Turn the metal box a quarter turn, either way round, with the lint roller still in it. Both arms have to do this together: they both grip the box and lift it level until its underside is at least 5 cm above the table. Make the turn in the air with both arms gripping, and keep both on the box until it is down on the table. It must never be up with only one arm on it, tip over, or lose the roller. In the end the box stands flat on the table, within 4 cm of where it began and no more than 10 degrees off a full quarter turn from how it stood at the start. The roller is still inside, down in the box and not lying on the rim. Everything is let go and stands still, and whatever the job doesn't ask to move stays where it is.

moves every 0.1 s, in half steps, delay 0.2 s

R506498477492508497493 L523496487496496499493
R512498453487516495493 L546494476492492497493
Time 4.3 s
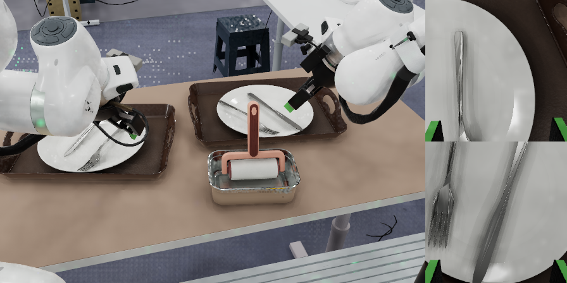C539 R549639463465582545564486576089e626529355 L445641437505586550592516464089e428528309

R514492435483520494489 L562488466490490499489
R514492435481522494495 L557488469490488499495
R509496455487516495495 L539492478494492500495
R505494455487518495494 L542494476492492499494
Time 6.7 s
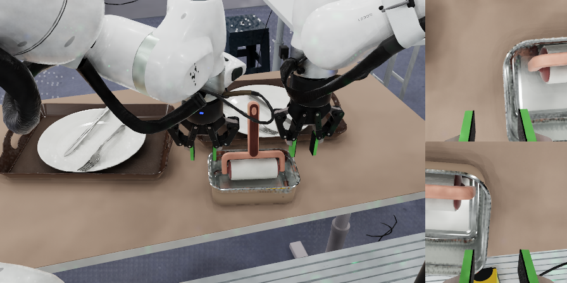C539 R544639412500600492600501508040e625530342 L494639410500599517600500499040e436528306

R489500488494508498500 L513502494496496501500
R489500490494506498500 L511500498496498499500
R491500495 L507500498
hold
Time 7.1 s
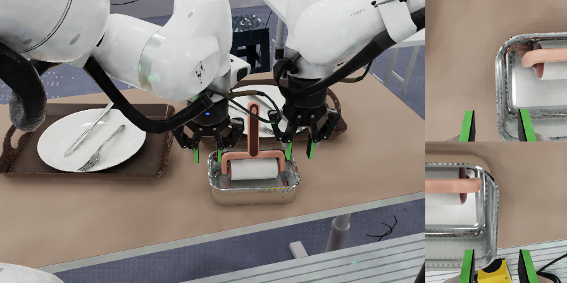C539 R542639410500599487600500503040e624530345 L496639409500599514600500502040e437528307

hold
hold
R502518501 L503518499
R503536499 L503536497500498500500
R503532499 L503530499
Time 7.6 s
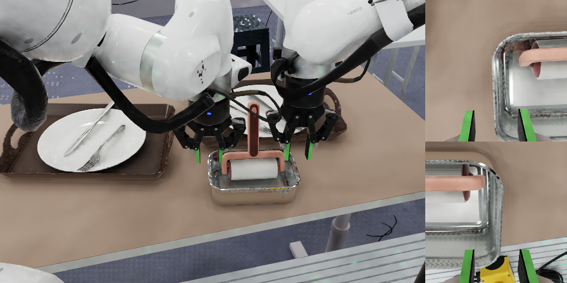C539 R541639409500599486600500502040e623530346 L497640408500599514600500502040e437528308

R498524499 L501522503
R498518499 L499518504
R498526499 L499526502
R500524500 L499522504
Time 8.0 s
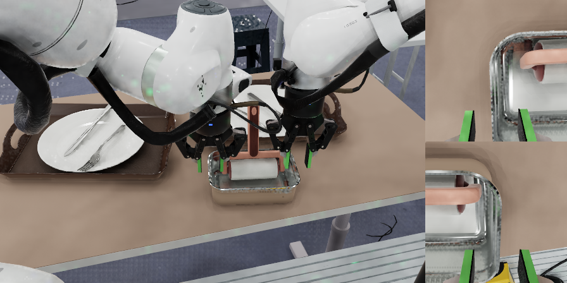C539 R542645409500599486600500502040e622530347 L497645408500599514600500503040e438528310

R500516500 L499514502
R500510500 L499508502
R498510499500498500488 L499510502500500500488
R498512499500498500488 L499512504500500500488
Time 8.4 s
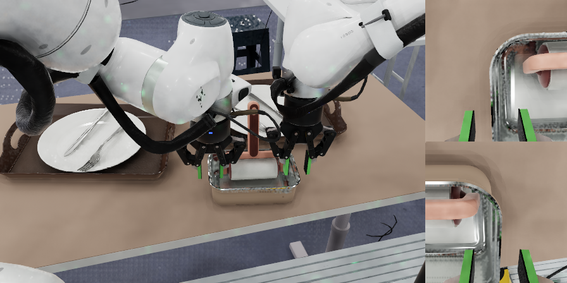C539 R542649409500599486600500502040e621530349 L497649408500599514600500503040e438528313

R498516499500498500490 L501516504502500501490
R499512502 L501510504
R499506502502500501472 L499504502502500501472
R499504502502500501472 L497502501500500500472
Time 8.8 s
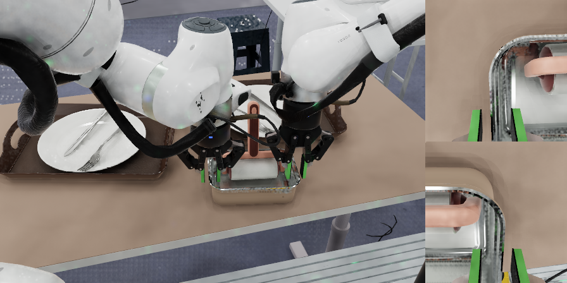C539 R541651409500599485600500503028e620530351 L498652408500599514600500503028e438529315

R502504501500500500475 L497502501500500500473
R501502498500500500485 L499500502500500500481
R500500500500500500493 L501500503500500500490
R500500500500500500493 L502500501502500501492
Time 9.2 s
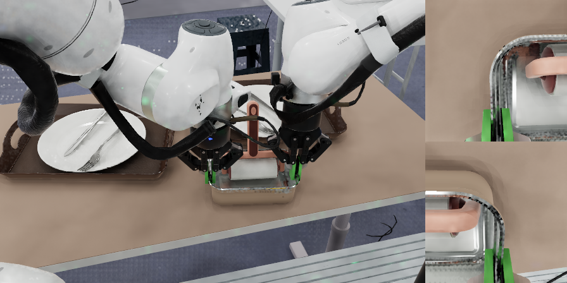C539 R541652409500599486600500503008e620530351 L497652408500599513600500503009e438529315

R500500500500500500493 L502500501502500501492
L502500501500500500492
hold
R500486500 L502486501
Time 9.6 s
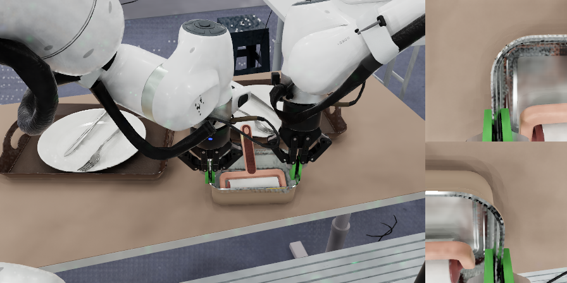C539 R542652409500599486600500503008e620530351 L497652408499599514600500503008e438529315

R500472500 L502472501
R498440499 L502438501
R497418497 L501416498
R499424497 L501422498
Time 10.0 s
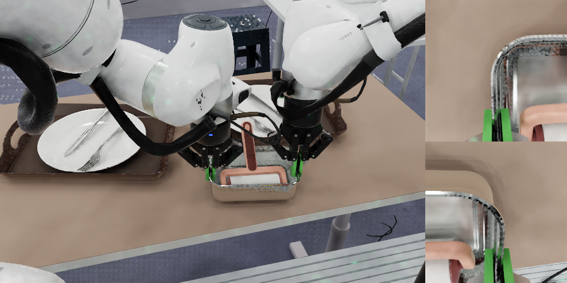C539 R542648410500599486600500503008e621530349 L497649408499599514600500503008e438529313

R499442497 L501442498
R499476497 L500476500
R499492497 L501492498
L501500498
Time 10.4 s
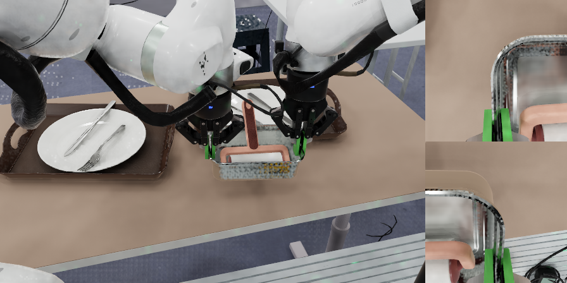C539 R542635410500599486600500503008e624530344 L497635408499599514600500503008e437528306

hold
hold
hold
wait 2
R498498493500510500493 L499498508500510500492
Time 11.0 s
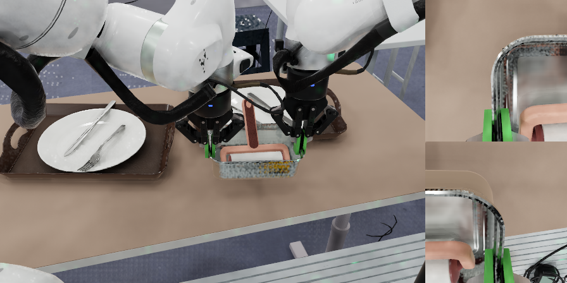C539 R542635409500599486600500503008e624530344 L497635408500599513600500503008e437528305

R496498486500518500493 L499498515500518500492
R494500479502528501492 L502500524500528500492
R494502475502534501492 L503502528500534500492
R490502473502536501492 L504502531500536500492
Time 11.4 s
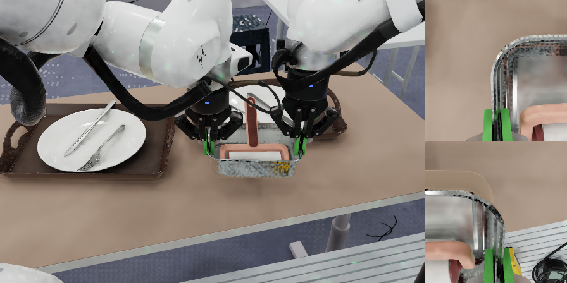C539 R541634407499599486600500493008e625531342 L497634410501599514600500493008e436528307

R488502475500536500492 L505502527500536500492
R485502476500536500492 L507502528500536500492
R484502478500536500492 L509502529498536499492
R484500480500536500492 L514500528498536499492
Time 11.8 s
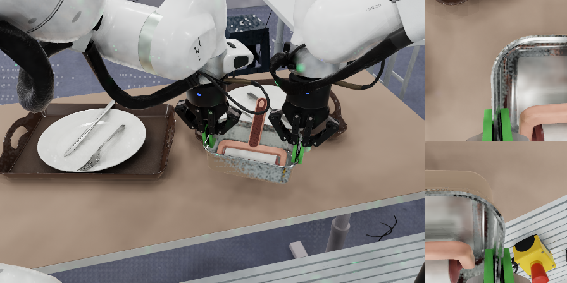C539 R539634402496599487594500466008e628532336 L497635417504599513594500467008e436528313

R481500481500536500492 L514500526498536499492
R481500483502536501492 L517500525500534500492
R478502484502536501492 L517500525500534500492
R477502486501536503492 L519502524498536499492
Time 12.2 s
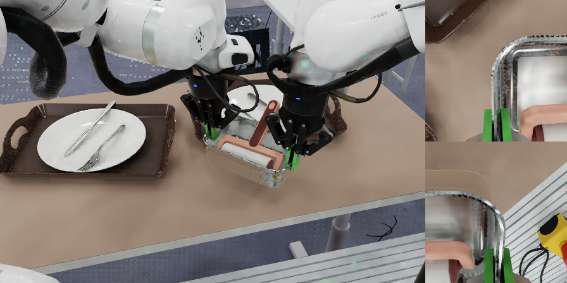C539 R535634397492599488581499442008e629533332 L499635423508599512581500442008e437529320

R475500487499536502492 L520502522498536499492
R475500492500536500492 L523502520498536499492
R474500491500536500492 L521500518498534499492
R472500495500536500492 L522500516498534499492
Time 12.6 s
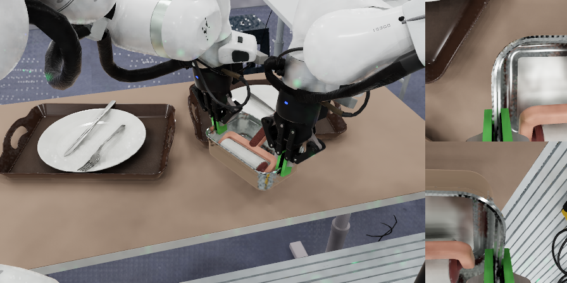C539 R531635393489599491565500424008e629534328 L502635428511599509565500424008e438530326

R473500497502536501492 L525500515498534499492
R473500499502536501492 L527500513500536500492
R472500501502536501492 L527502513499536502492
R472502503500536500492 L526504511497536501492
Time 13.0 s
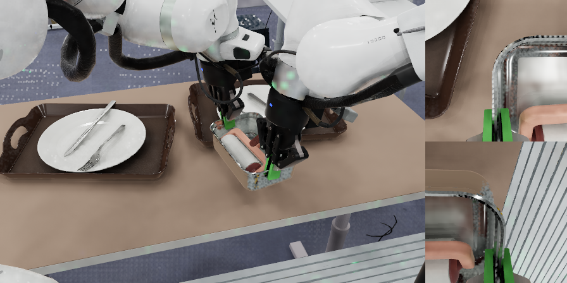C539 R525635391487599494539500408008e627535326 L508635432514599506539500408008e439532333

R471502505500536500492 L526504509497536501492
R472514507500532500492 L523516506497532501492
R474526508500530500492 L520526505499528502492
R485544507500516500492 L510546501500516500492
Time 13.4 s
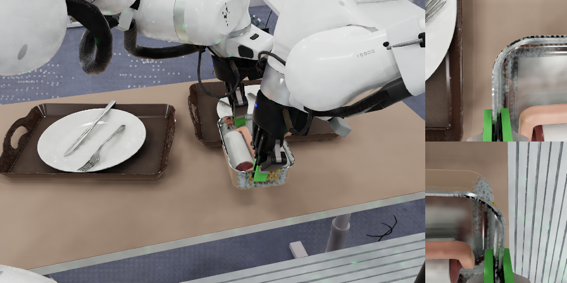C539 R519635390486599498513500401008e624536325 L514635435514599502513500401008e441535340

R495548509 L502548501
R500544506 L498544499
R500528506 L498528499
R500522506 L500522500
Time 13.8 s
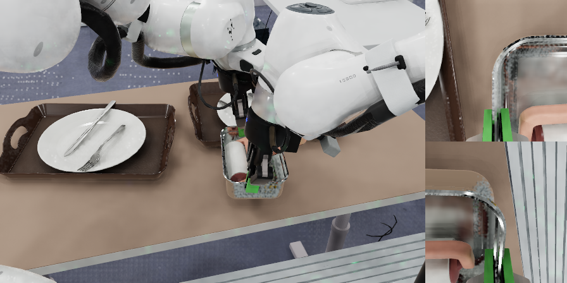C539 R517643390486599500503500400008e620535328 L516644435514599500503500400008e443537344

R500520506 L501522498
R500522506 L499524497
R500518506 L498520499
R497514508 L498516499
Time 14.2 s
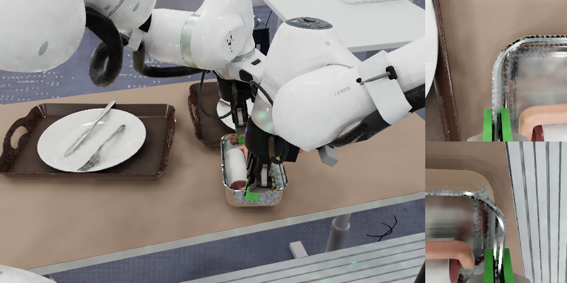C539 R517648390486599500503500400008e618534330 L516648435515599500503500400008e443538346

R499514508 L498516499
R500516506 L499518497
R500514506 L501514498
R500508506 L501508498
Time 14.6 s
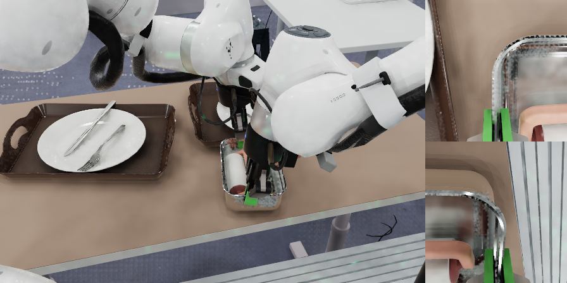C539 R517651390486599500503500400008e617533332 L515651435514599500503500400008e443539347

R500504506 L501504498
R500504506 L501504498
R500504506 L501504498
R500504506 L499504497
R500504506 L499504497
R500504506 L499504497
R500504506 L499504497
R501502503500500500514 L501502498499500502514
R500500500500500500511 L500500500499500502510
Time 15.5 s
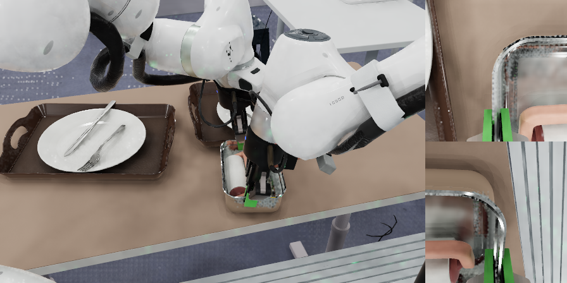C539 R516652390486599500503500400008e616533333 L516652435514599500503500400008e443539348

R500498500500500500510 L500498500498500499509
R502496501 L495494502
R503472503 L493468502
R503448503 L496444499
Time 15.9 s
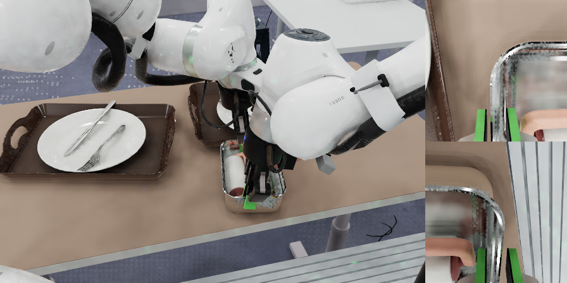C539 R516652390486599500503500400019e617533332 L516653435514599500503500400018e444539347

R514416503 L489408496
R522402503 L479396495
R535406508499500497522 L465404492498500499522
R542420512499500497522 L459418490498500499522
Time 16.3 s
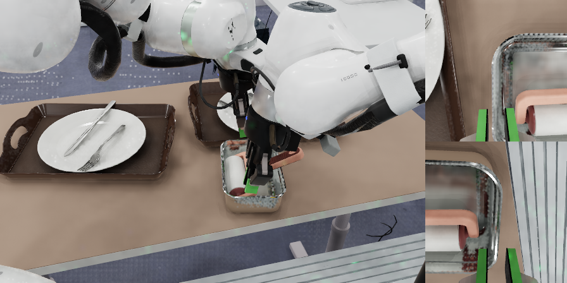C539 R517638390485599500503501400018e621535326 L515639435514599501503500400017e442536343

R530464512499500497519 L474460491498500499520
R511492504500500500510 L489490496500500500511
R501510503 L500508500
R502506505
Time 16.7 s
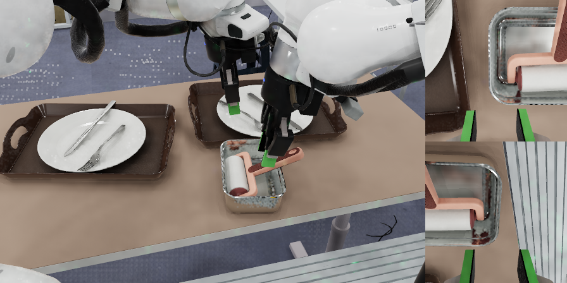C539 R522625392486599500503500400040e628539318 L510625434514599501504500400039e440533335

R503502503 L496496501
L496496501
L496498501
hold
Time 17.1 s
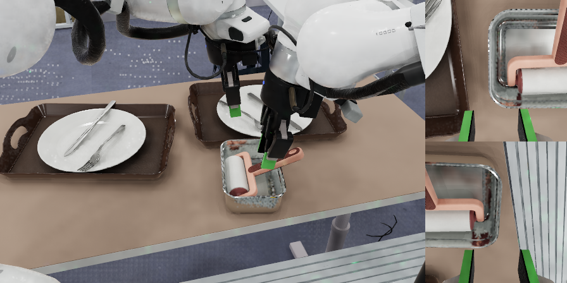C539 R522625392486599500503500400041e628539318 L510626434515599501504500400040e440533335

hold
hold
hold
hold
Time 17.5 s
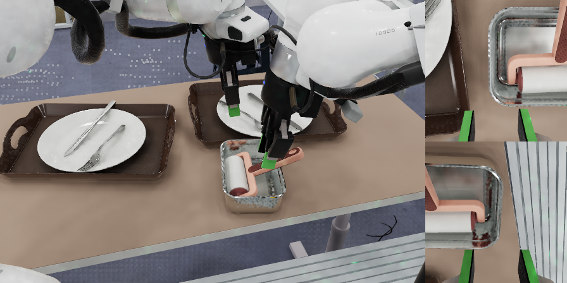C539 R523625392486599500503500400041e627539318 L510626434514599501504500400040e440533335

hold
hold
hold
hold
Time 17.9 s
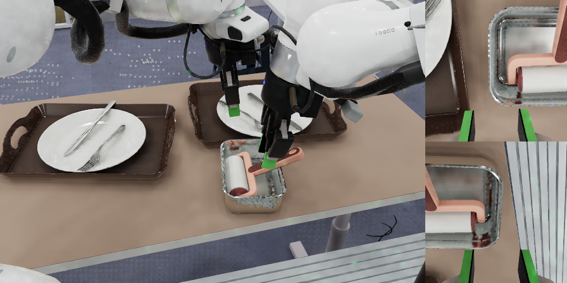C539 R523625392486599500503500400041e627539318 L509626434514599501504500400040e440533335

hold
hold
hold
hold
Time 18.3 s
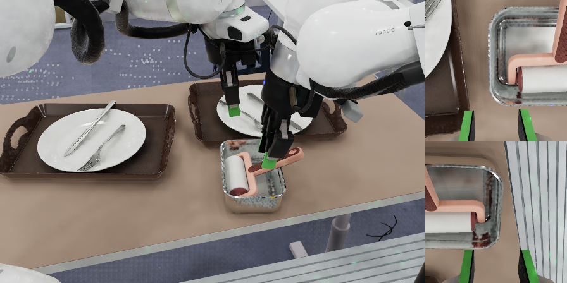C539 R523625392486599500503500400041e627539318 L509626434514599501504500400040e440533335

done
